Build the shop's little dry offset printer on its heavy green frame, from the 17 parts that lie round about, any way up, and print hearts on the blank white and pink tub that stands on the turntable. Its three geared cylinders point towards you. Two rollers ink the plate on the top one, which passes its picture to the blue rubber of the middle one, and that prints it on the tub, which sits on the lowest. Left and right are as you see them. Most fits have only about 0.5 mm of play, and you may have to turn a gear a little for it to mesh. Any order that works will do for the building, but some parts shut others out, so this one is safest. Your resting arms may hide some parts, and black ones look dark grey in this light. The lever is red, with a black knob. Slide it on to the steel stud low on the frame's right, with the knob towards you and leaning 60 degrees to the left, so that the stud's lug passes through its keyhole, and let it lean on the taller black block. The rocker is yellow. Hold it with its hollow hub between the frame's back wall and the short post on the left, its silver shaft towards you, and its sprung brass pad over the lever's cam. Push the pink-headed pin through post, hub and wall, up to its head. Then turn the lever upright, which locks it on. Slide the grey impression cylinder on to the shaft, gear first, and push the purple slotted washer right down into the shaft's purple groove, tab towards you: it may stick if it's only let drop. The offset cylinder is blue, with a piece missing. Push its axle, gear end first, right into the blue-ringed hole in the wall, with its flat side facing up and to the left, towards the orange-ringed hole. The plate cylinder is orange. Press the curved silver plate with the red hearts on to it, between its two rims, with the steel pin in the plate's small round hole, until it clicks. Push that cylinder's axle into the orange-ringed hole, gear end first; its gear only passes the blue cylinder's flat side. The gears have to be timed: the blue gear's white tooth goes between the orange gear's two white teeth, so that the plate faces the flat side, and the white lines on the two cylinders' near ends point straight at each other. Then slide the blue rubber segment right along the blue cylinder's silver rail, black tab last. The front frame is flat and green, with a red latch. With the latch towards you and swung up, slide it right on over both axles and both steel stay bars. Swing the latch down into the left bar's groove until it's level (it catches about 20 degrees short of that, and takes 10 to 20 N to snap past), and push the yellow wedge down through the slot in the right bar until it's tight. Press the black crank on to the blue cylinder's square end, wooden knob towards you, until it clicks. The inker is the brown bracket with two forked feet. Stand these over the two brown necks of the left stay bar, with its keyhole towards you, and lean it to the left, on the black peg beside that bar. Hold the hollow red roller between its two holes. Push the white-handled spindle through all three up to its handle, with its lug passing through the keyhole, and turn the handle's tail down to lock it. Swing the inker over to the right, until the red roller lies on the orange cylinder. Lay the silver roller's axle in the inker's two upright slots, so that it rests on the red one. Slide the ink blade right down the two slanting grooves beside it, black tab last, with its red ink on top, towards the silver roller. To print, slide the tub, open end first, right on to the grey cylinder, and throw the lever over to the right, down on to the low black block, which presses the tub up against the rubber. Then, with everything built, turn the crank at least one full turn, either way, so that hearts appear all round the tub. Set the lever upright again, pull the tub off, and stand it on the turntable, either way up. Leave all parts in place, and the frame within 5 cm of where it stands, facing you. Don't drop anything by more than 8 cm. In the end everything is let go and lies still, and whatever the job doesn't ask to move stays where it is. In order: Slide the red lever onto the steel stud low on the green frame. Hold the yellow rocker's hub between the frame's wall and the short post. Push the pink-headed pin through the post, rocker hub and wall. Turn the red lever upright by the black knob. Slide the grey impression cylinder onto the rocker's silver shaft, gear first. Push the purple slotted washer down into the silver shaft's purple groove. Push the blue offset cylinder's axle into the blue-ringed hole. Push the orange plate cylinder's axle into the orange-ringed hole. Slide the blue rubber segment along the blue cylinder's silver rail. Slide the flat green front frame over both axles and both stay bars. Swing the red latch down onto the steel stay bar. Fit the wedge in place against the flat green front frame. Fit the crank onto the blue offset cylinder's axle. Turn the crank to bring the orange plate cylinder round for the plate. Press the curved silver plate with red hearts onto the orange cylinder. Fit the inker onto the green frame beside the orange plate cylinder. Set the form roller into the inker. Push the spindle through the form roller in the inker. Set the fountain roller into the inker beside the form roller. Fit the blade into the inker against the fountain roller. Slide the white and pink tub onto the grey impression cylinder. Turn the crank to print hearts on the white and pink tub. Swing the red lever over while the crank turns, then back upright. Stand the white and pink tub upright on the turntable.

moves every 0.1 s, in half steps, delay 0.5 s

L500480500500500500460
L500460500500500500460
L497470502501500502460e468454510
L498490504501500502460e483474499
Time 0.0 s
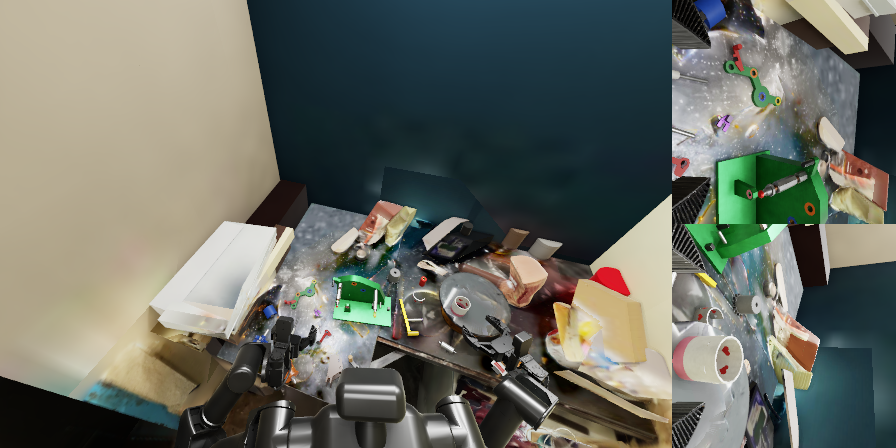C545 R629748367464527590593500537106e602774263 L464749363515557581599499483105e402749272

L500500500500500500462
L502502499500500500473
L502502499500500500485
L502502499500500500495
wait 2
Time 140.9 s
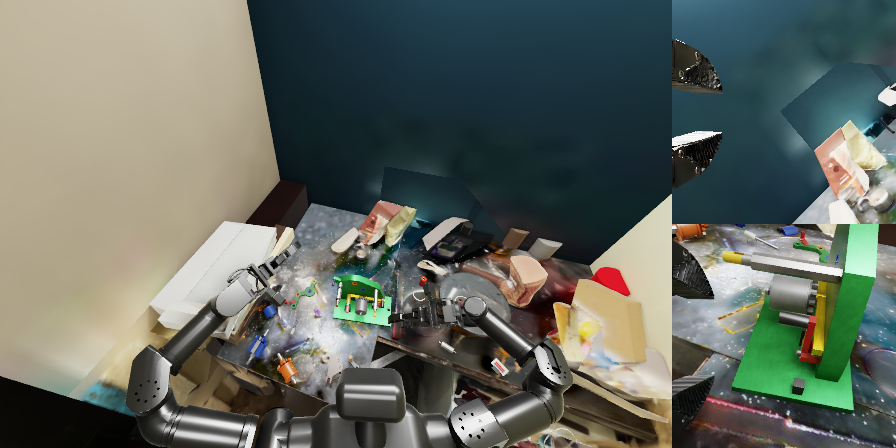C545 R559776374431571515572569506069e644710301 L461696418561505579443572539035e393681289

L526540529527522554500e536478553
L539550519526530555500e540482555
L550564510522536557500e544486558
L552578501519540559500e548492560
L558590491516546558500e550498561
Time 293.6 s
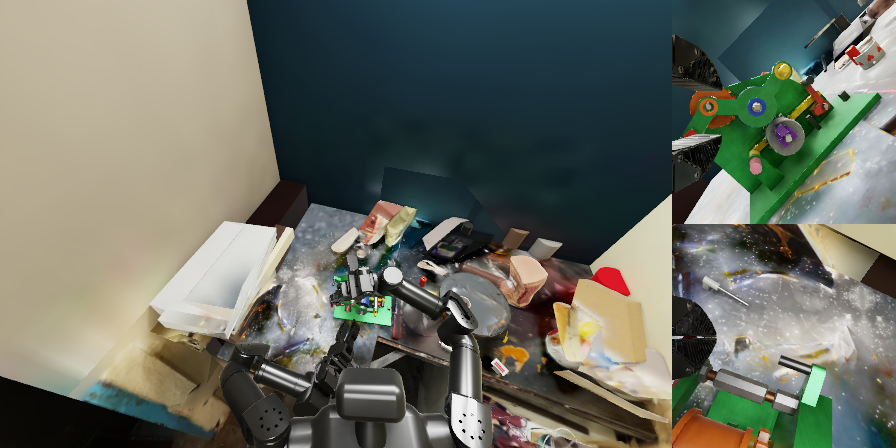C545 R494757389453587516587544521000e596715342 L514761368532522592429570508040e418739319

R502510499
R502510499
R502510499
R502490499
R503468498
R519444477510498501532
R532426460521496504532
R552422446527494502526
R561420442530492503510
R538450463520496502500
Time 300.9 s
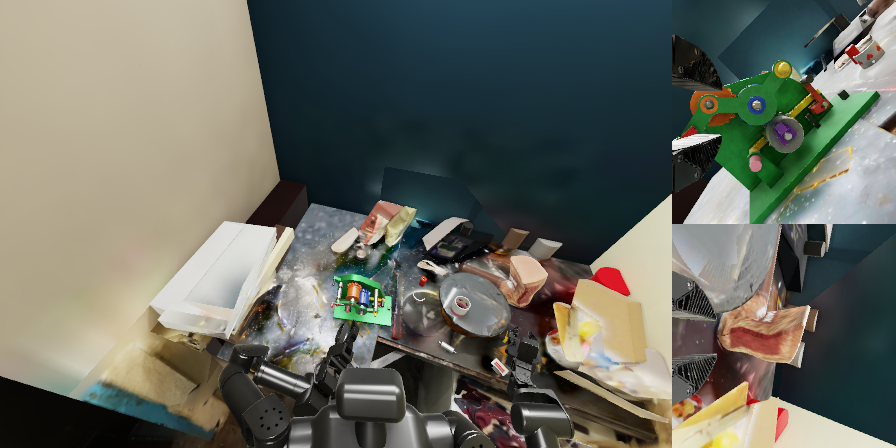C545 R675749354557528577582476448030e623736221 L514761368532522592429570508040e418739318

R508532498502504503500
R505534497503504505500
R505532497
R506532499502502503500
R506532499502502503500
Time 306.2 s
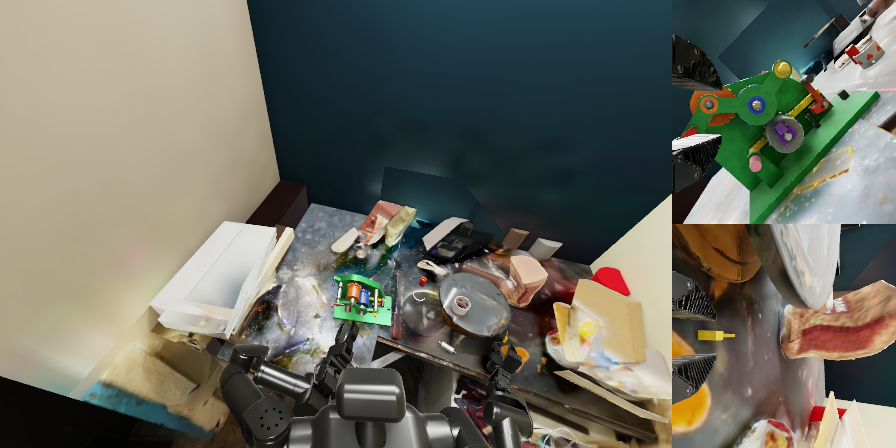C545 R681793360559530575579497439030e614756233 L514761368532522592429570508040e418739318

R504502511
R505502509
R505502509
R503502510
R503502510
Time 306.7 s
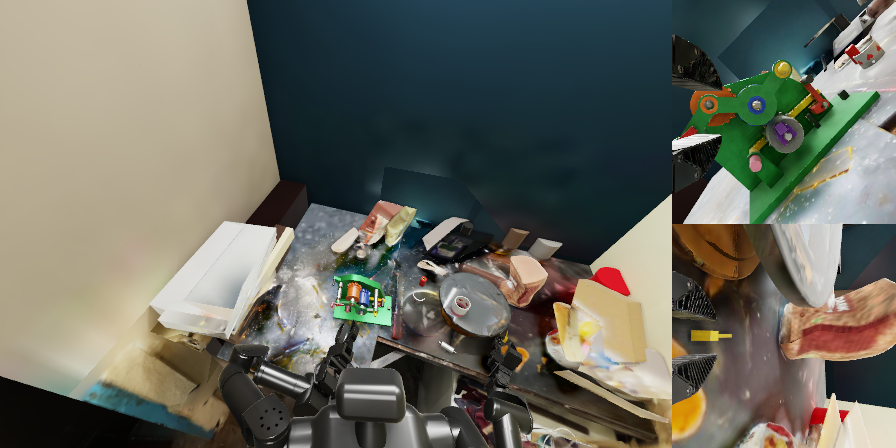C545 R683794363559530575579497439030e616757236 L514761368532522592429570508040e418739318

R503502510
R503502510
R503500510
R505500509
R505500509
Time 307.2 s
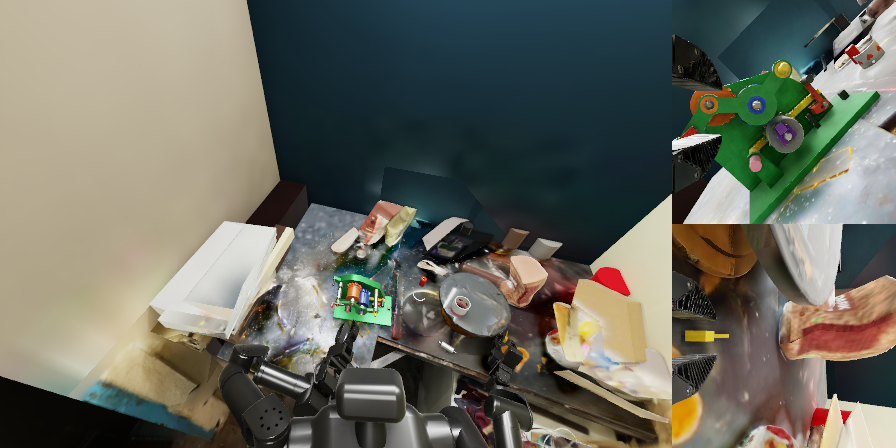C545 R685795365559530575579498439030e616758238 L514761368532522592429570508040e418739318

R501500506
R500498504
hold
hold
R499498503501498502469
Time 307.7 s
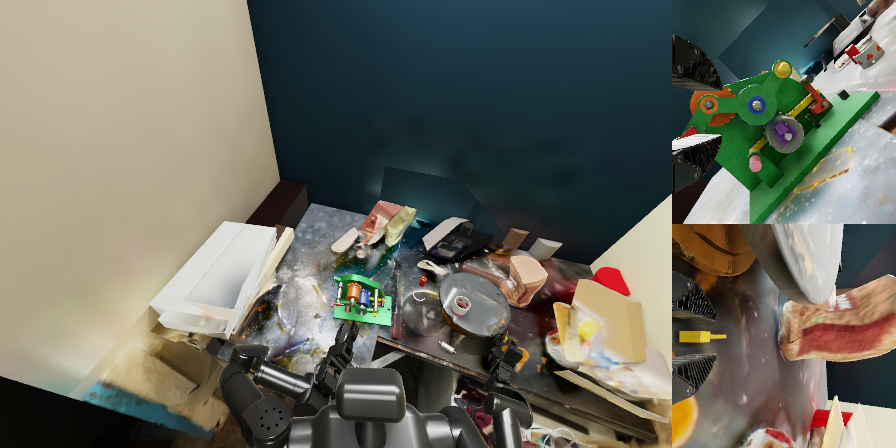C545 R686796366559531575579498439030e617758239 L514761368532522592429570508040e418739318

R499498503501498502469
R502498499500500500478
R502498499500500500491
R502498499500500500491
R502498499500500500491
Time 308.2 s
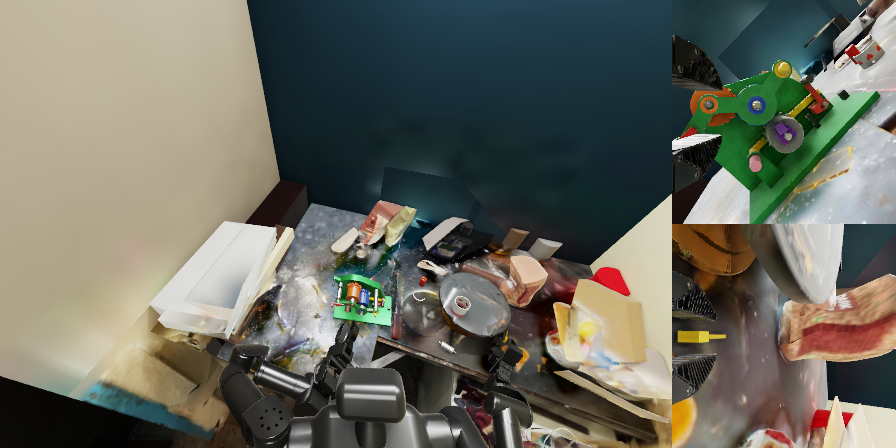C545 R685796367558531575579499439022e617759240 L514761368532522592429570508040e418739318

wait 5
R500478500
R500456500
R515430494498500485491
R527422484493500472491
R533422478491500466491
R536420478492500463491
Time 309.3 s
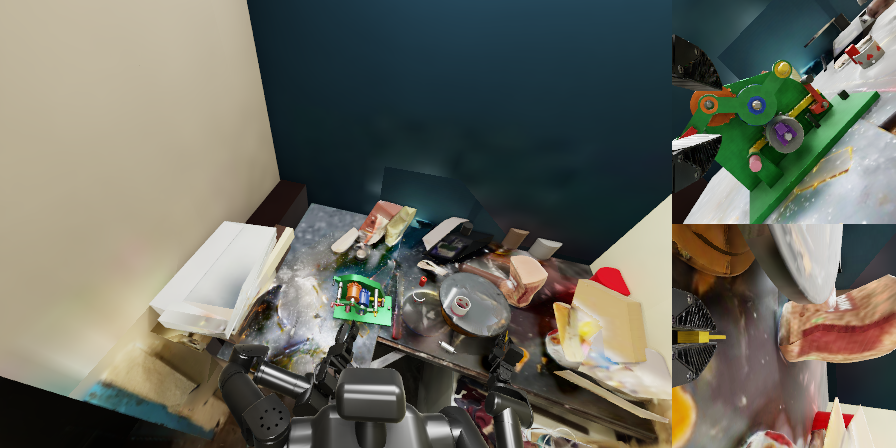C545 R685795367558531575580499439010e618757239 L514761368532522592429570508040e418739318

R534420482491500461491
R532418488491500461491
R528416493493500460491
R525414495494500459491
R516410500495500461491
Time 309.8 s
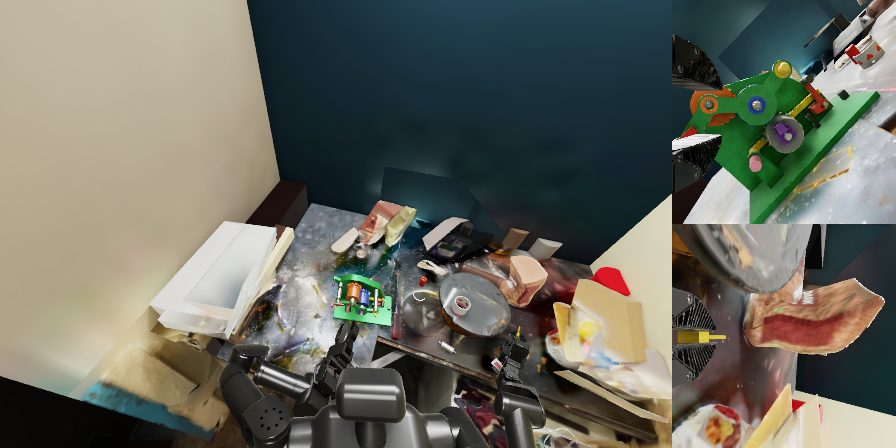C545 R692776363564521574577478440010e623751235 L514761368532522592429570508040e418739318

R513408502496500463491
R508404505495498461491
R505404504497500460491
R498404508500500461491
R492406510498498462491
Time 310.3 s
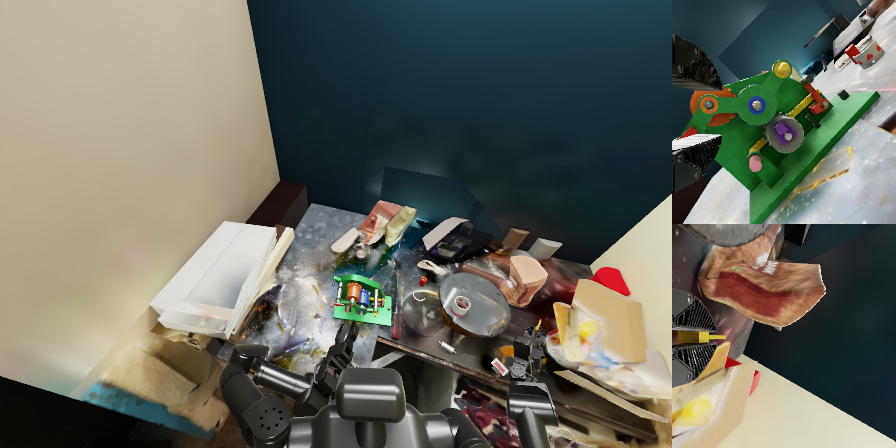C545 R699753362568502573563448442010e629742233 L514761368532522592429570508040e418739318

R486402511500498461491
R481400511501500460491
R473402514500498461491
R469404514501498462491
R462404514502498461491
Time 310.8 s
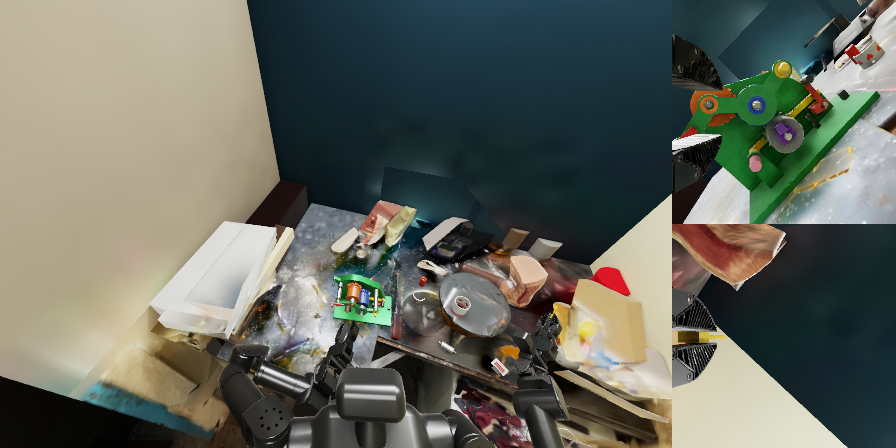C545 R699729363564480574541427445010e634734233 L514761368532522592429570508040e418739318

R455406515504496460491
R450408514504496460491
R445412514505496462491
R438414514507496461491
R434416514507496461491
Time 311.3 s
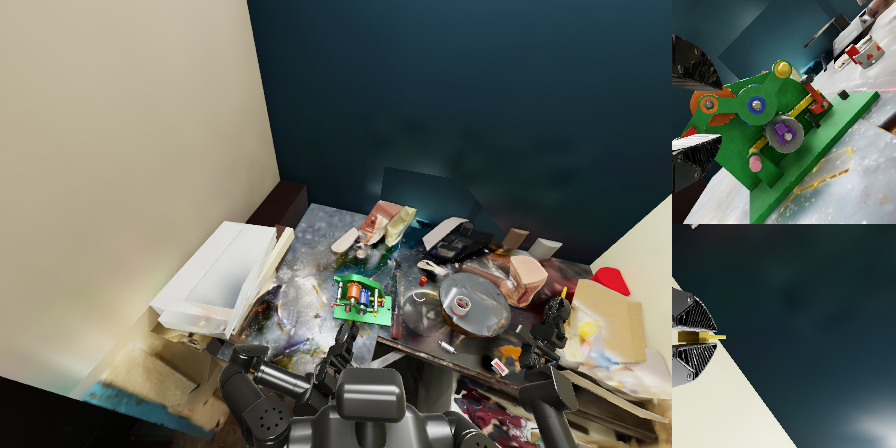C545 R692703367552458575513418444010e638727235 L514761368532522592429570508040e418739318

R428420513505496462491
R423424511507494461491
R418430512508494463491
R418434512508494463491
R450460506506496478491
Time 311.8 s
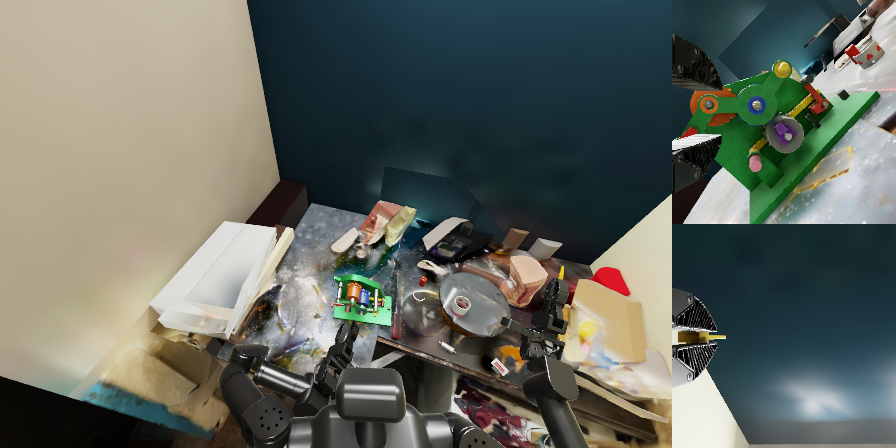C545 R677680371530439574486421441010e642721239 L514761368532522592429570508040e418739318

R487488501501498495491
hold
hold
hold
hold
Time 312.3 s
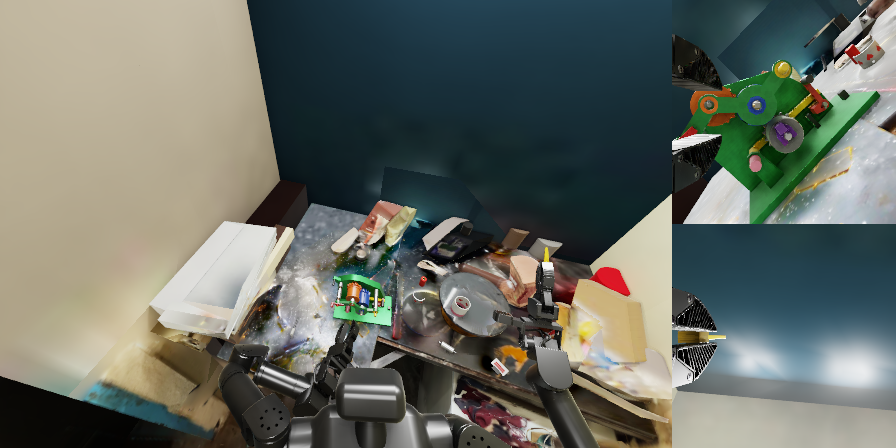C545 R658663373506429570466432435010e644716242 L514761368532522592429570508041e418739318

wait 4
R496496500501500497491e501500502
R479488503503496493491e502498508
R454478509505492485491e508494516
R426468512509490476491e511492526
R403462514512486469491e513490534
R382460512513482464491e516486542
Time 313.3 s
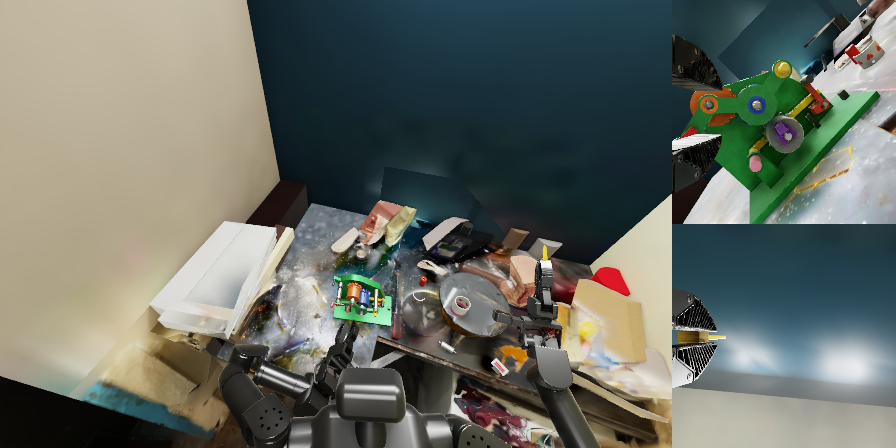C545 R658663373506429570465432435010e645716243 L514761368532522592429570508041e418739318

R365460508518480459491e516484546
R348466502520476455491e516482554
R332476496520474451491e514480559
R324488486524472446491e512476563
R320502475525470445491e511474568
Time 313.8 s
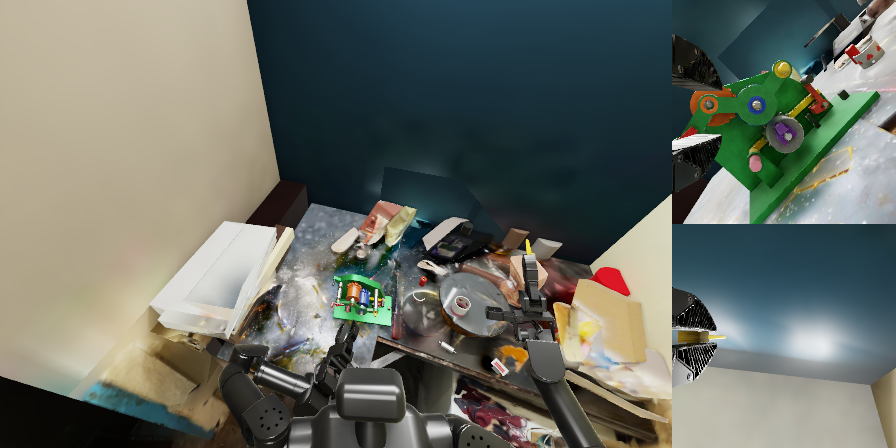C545 R638656376482425564458447426010e647713249 L514761368532522592429570508041e418739318

R318520469526468442491e507474570
R322538460527468440491e502472573
R333554455530468440491e498470575
R347568451530466440491e494470576
R362586452530466440491e491470578
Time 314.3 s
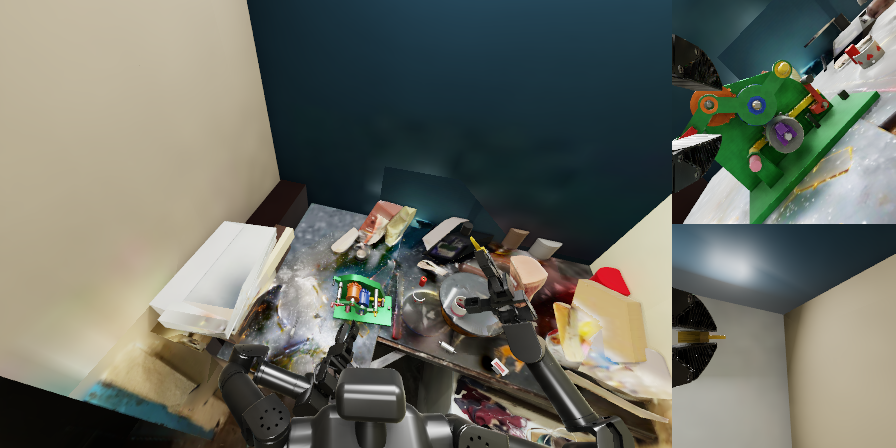C545 R595652373436435540461483410010e650708264 L514761368532522592429570508041e418739318

R379594453532468441491e486470574
R398600458531470442491e482468571
R417600463531472442491e478468569
R434600472530472445491e474470566
R449592481530474449491e471470564
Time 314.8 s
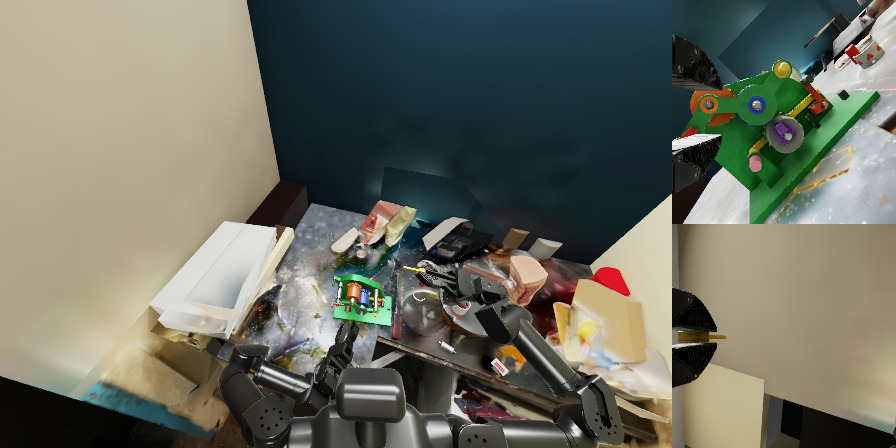C545 R553669361403476503491524403010e650701282 L514761368532522592429570508041e418739318

R461588493530478452491e469472558
R471578499530480456491e471474552
R479566503528482460491e470476548
R486556508523484465491e472480542
R490544511522486471491e473482537
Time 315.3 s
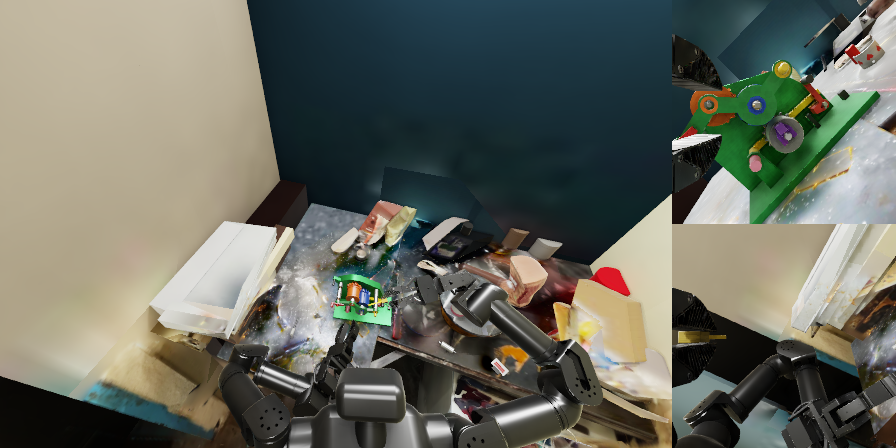C545 R533697353407531479533543416010e644693299 L514761368532522592429570508041e418739318

R491536512518490475491e476484530
R493528511514492480491e479486524
R496518509512494486491e484490516
R499508505507496491491e492494510
Re496496505
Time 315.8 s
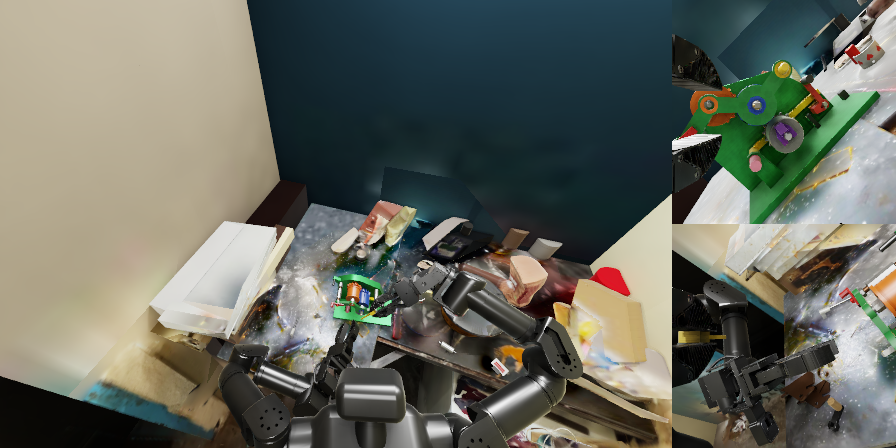C545 R528714355427565479560545434010e638688310 L514761368532522592429570508041e418739318

hold
hold
hold
hold
hold
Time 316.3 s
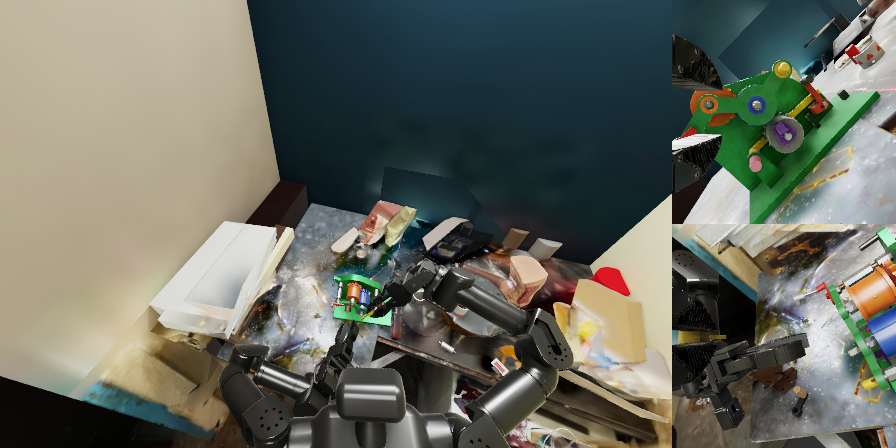C545 R528719357436574482567543440010e634686315 L514761368532522592429570508041e418739318

hold
R501514502503496493491
R503524505506492487491
R504528507508490486491
R505528509508490486491
R503518505504494491491
R503518505504494491491
R508524509506492487491
R508528509507492484491e481480511
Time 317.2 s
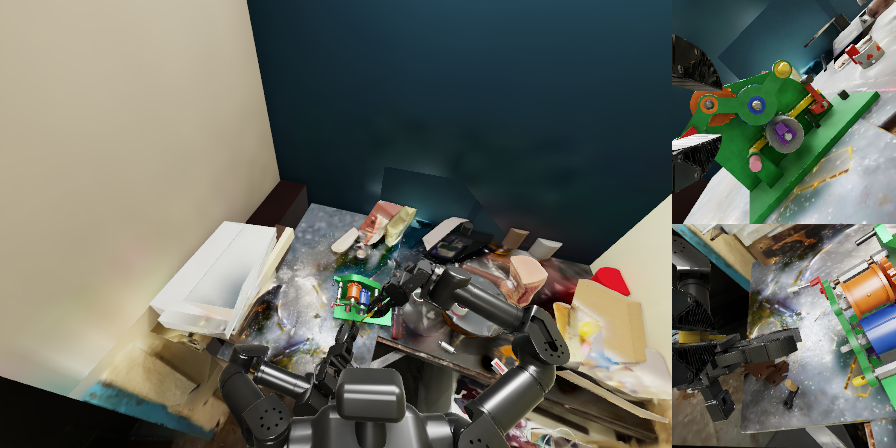C545 R528722358443580482573540445010e632685317 L514761368532522592429570508041e418739318

R506526510505492485491e481476511
R504516507504494491491
R506516510506494490491
R510520513506492487491
R508522514508490486491
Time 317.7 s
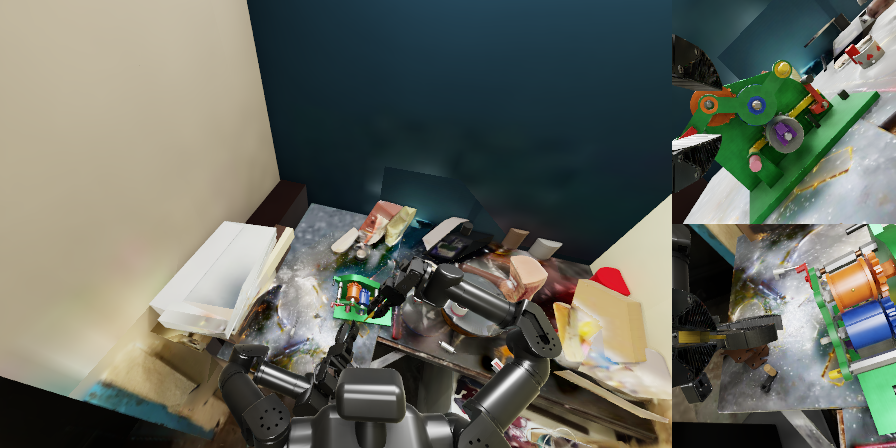C545 R530729360454587483581534453010e629683320 L514761368532522592429570508041e418739318

R509524515508490486491e477476509
R505516509504494491491e481474504
R508514514504496491491
R509516518506494487491
R509520518507492484491
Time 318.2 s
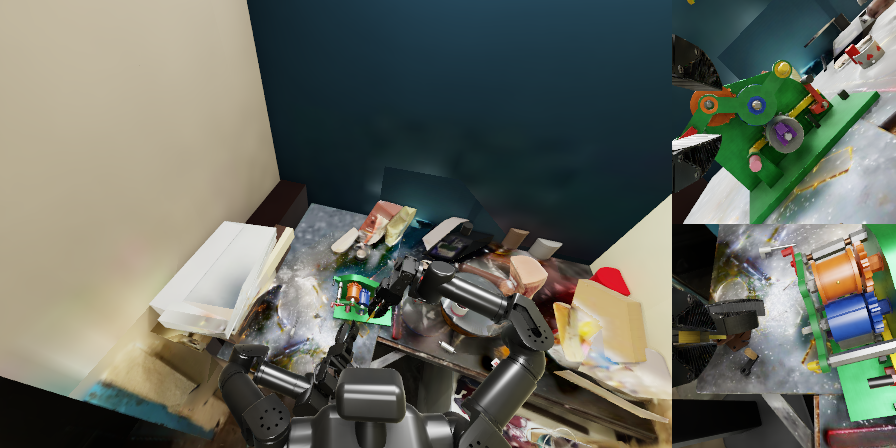C545 R532734363465593486588527461010e624680323 L514761368532522592429570508041e418739318

R509520518506490487491
R508516514504494491491e479474503
R508516514504496491491e477468500
R512514521507494489491
R510516524507492489491
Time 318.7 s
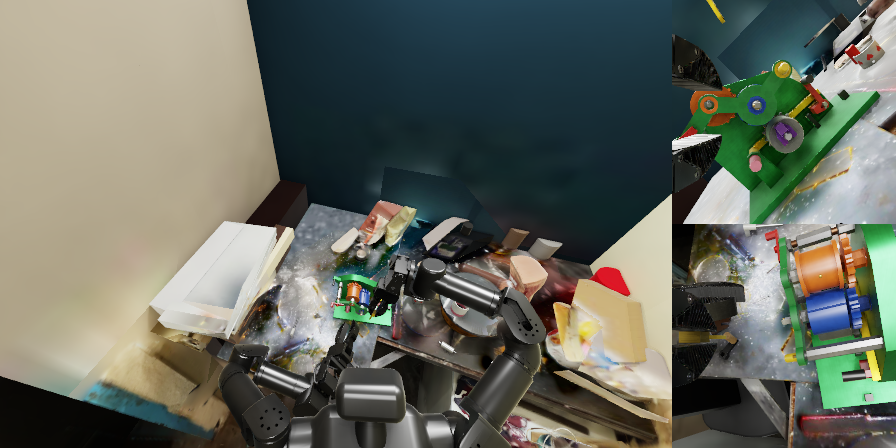C545 R534738367477597489593519468010e620676325 L514761368532522592429570508041e418739318

R508516521506492490491
R508516516506494490491e473478505
R505512513504496491491e474472499
R507510512503498493491
R504512511502498496491
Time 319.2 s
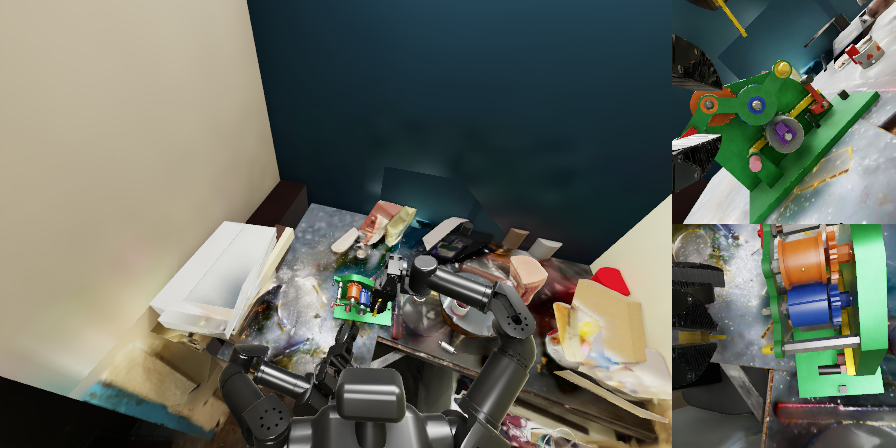C545 R537742372486599493596511475010e614671327 L514761368532522592429570508041e418739318

R503514510
R502514508501498497491e482486501
R502512508e481482500
R505508509502498496491
R504508507
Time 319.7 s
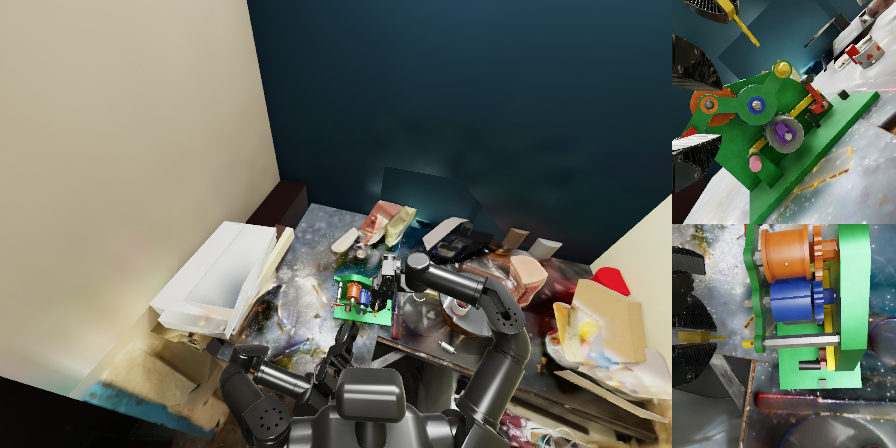C545 R539745376494600496598505479010e609668328 L514761368532522592429570508041e418739318

R500508504501498497491
R500508504e487490501
R500510504e486488499
R504506507501500497491
R503506505
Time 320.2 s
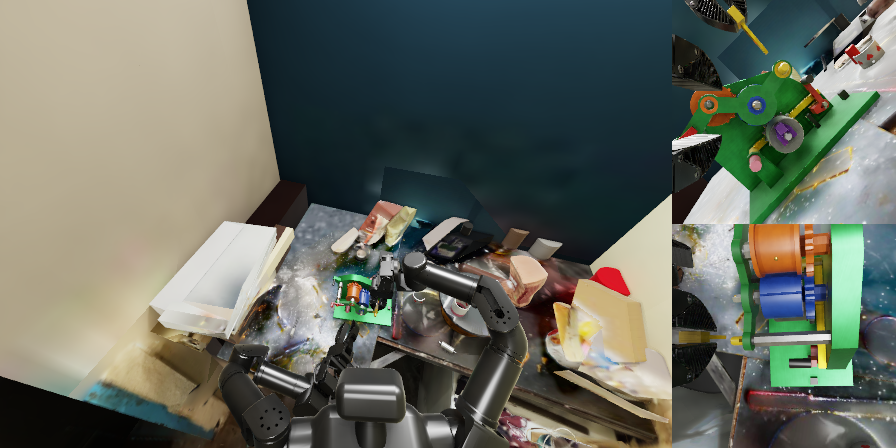C545 R539748377496600498598503481010e606666329 L514761368532522592429570508041e418739318

R500508504502498499491
R501508506
R500510504501498497491
R500510504
R499508503
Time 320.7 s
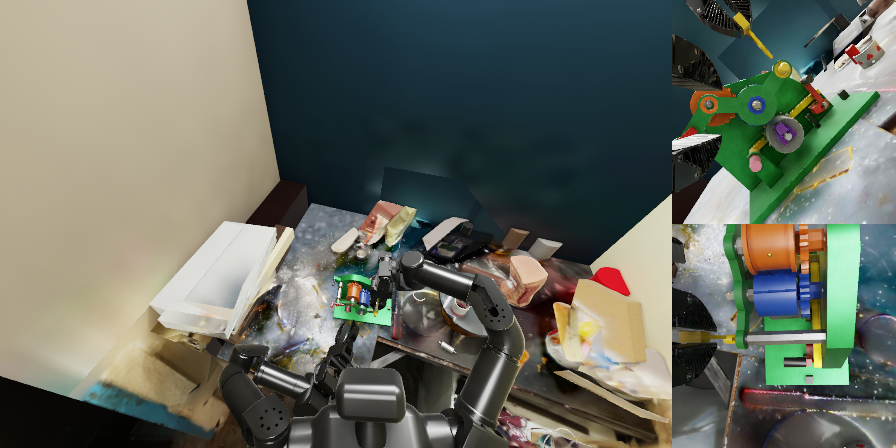C545 R540750379498600498598502482010e604665329 L514761368532522592429570508041e418739318

R501506502e492492498
Re492492498
hold
hold
hold
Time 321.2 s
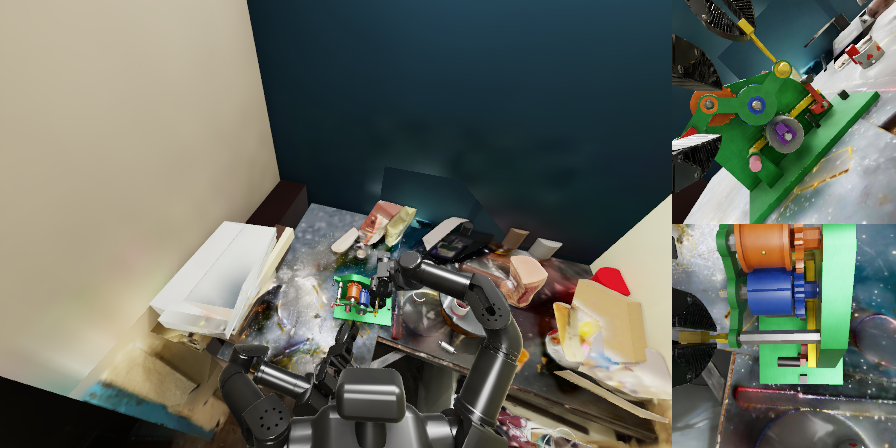C545 R540751380500600499599500483010e603665330 L514761368532522592429570508041e418739318

R500500500500498500491
hold
R501502502
R500506500
R500508500
R500510500
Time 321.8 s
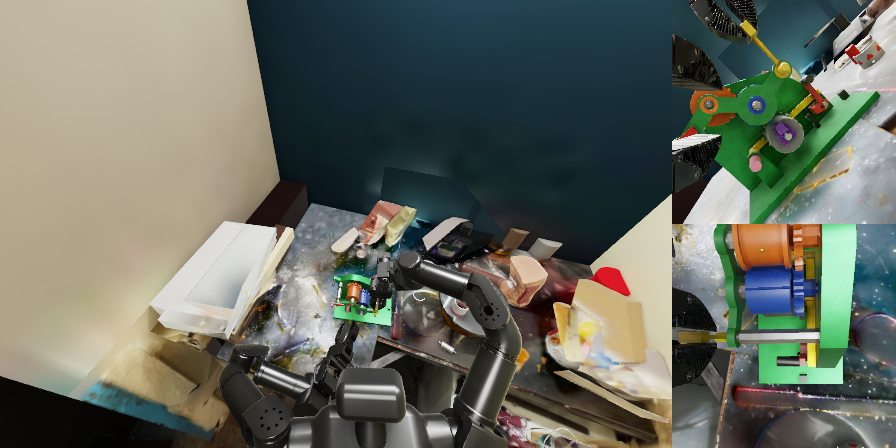C545 R540752380500600499599500484010e602665330 L514761368532522592429570508041e418739318

R500510500
R500508500
R500508500
R500510500
R500512500
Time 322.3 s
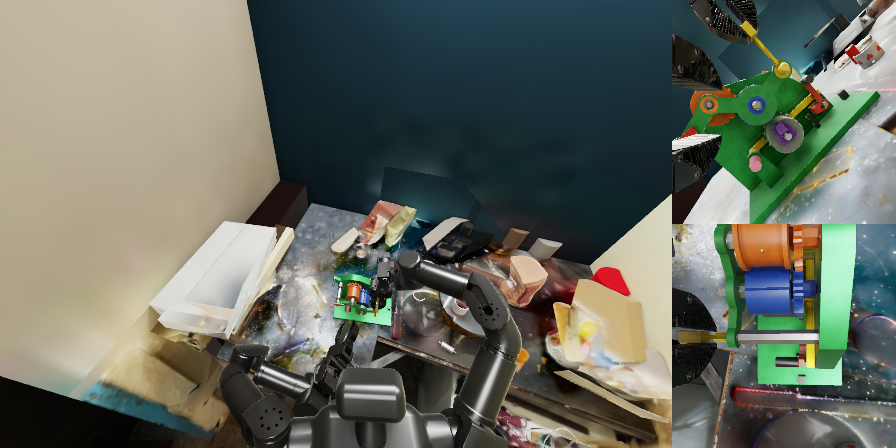C545 R540752380499600499599500484010e602665330 L514761368532522592429570508041e418739318

R500512500
R501512497
R501512497
R500512500
R500512500
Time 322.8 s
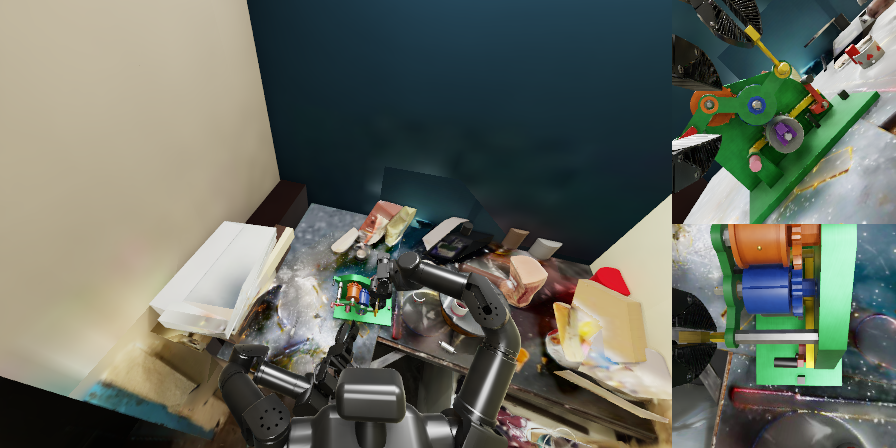C545 R540754381500600499599500484010e602665330 L514761368532522592429570508041e418739318

R500512500
R500512500e493494500
R500510500e493494500
R502506499
R500506500
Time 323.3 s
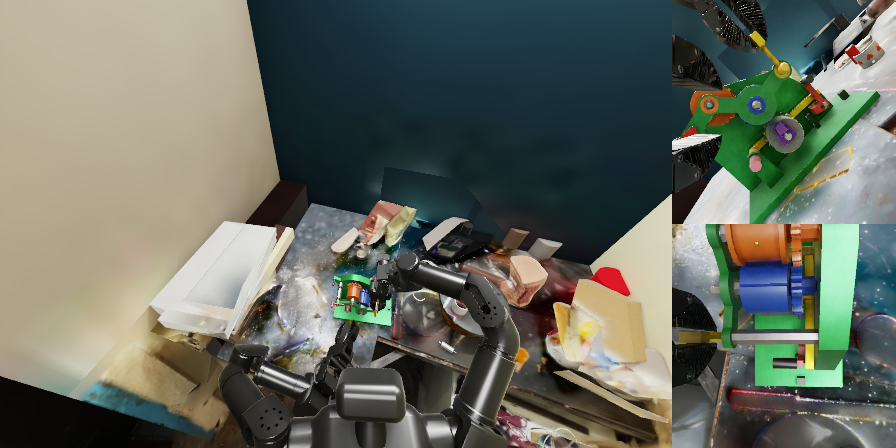C545 R540756381500600499599500484010e601666331 L514761368532522592429570508041e418739318

R500506500
R500508500
R500510500
R502510499
R502508499
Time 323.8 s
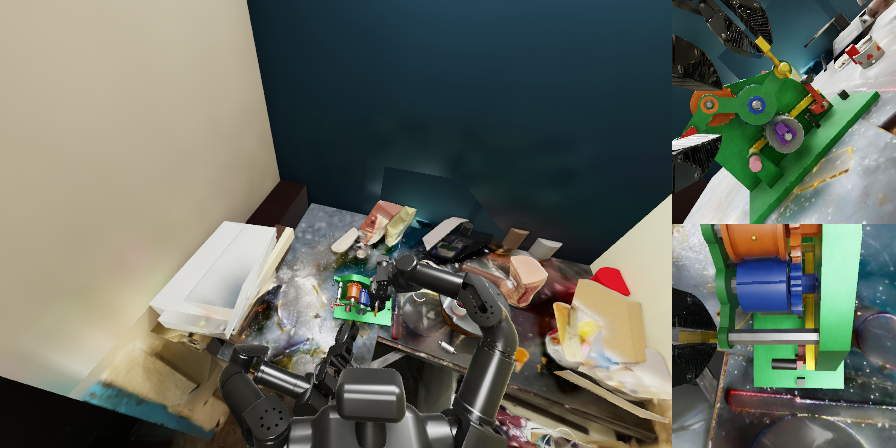C545 R540758381500600499599500484010e600666331 L514761368532522592429570508041e418739318

R500500500
hold
hold
hold
R500504500
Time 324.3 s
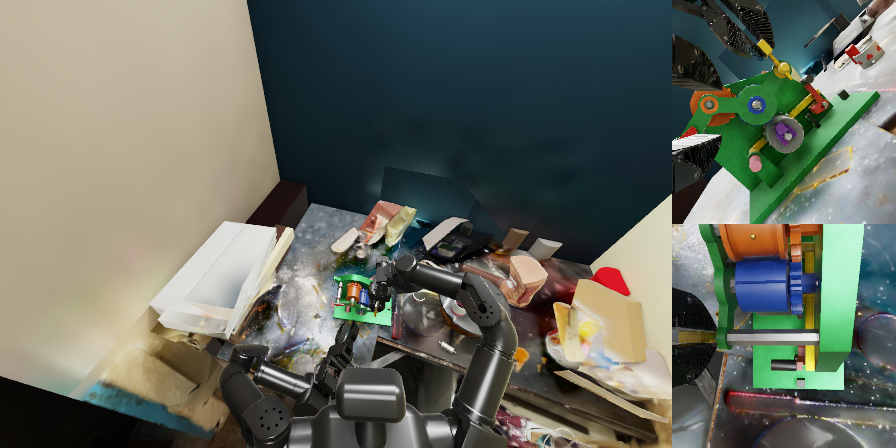C545 R540759381500600499599500484009e600666331 L514761368532522592429570508041e418739318

R500508500
R500512500
R500514500
R500500500
hold
hold
hold
R500502500500500500522
R500502500500500500522
R500502500500500500518
R500502500500500500508
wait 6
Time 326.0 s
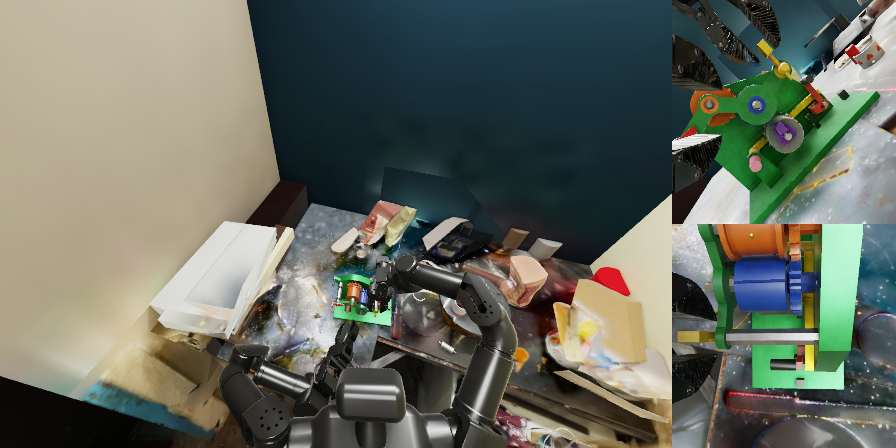C545 R540759381500600499599500484030e601666331 L514761368532522592429570508041e418739318

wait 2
R499478498
R499456498
R507450489496492512500
R517454474491486524500
R531456458492488530500
R533452446497488534500
R542442433510494532500
R546434426520502530500
R544436425529510518500
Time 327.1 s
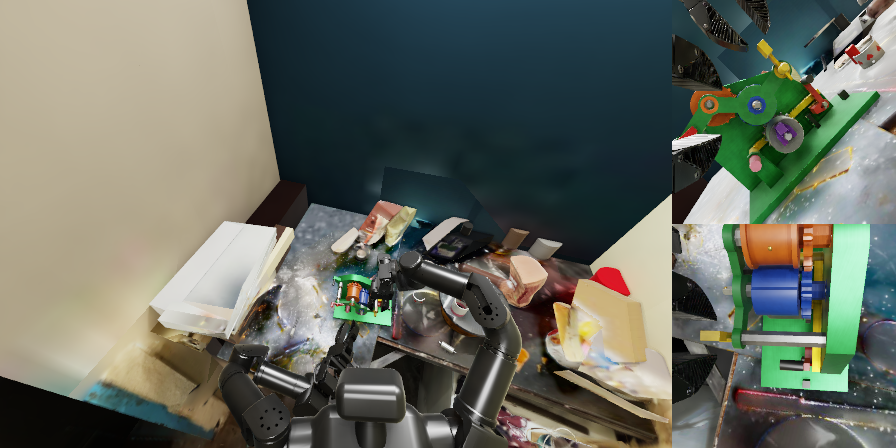C545 R542752377493600494599507490030e607666326 L514761368532522592429570508041e418739318

R539442433533516504500
R517464455519508500500
R501486483508500502500
hold
hold
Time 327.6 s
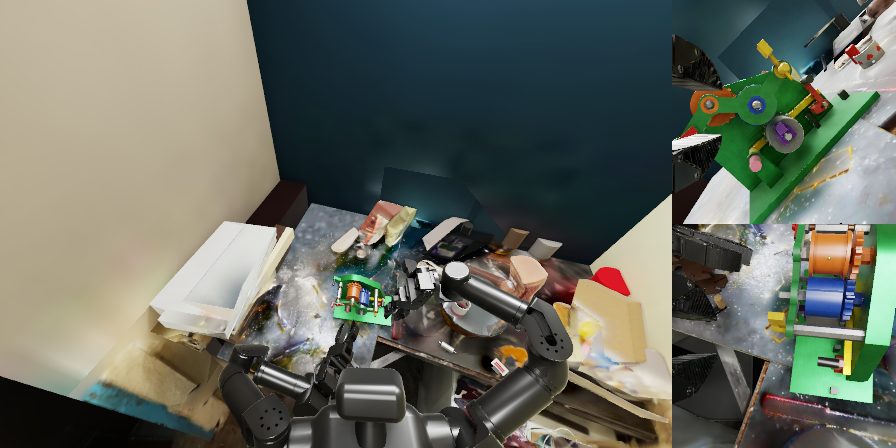C545 R553739361469595505595531493030e631670309 L514761368532522592429570508041e418739318

hold
hold
hold
hold
L501504495493500504500
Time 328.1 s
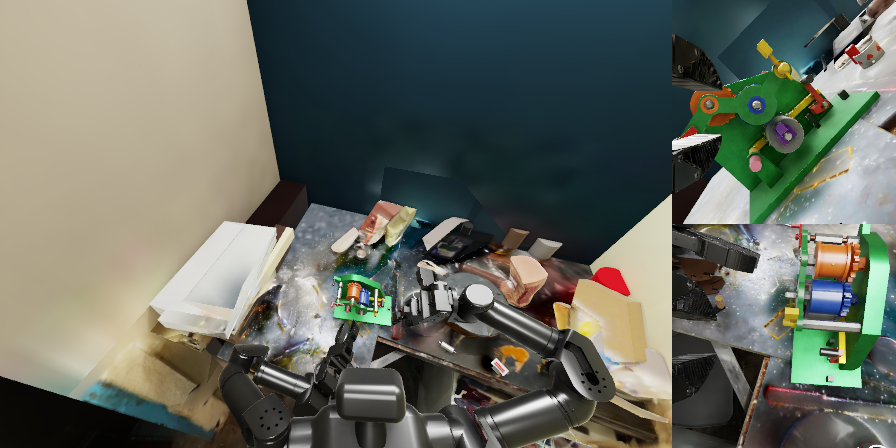C545 R555735356470594515595532493030e640674296 L514761368532522592429570508041e418739318

L503506489486498508500
L506504483478500511500
L508506479475500513500
L509504476470500513500
L511506475469502514500
L510494485484502508500
L509496483481500507500e509492511
L506512475468500512500e515488517
